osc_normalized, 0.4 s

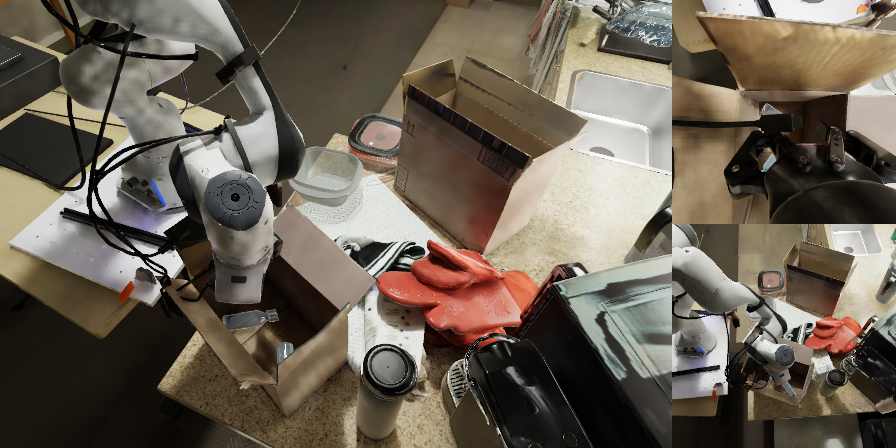R 329 -206 158, -25 22 -94, 38 92 11, 68. Camera 652 -551 845, -25 59 -77, 92 39 0

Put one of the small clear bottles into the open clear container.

[-0.008, 0.004, -0.023, 0.002, 0.008, -0.005, -0.56]
